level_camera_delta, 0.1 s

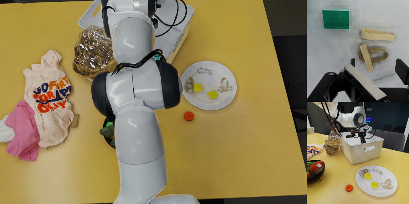R -34 972 792, 7 99 14, -66 -6 74, 67. Camera 1014, 0 92 40, 100 0 0

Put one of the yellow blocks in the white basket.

R501471497499500500501
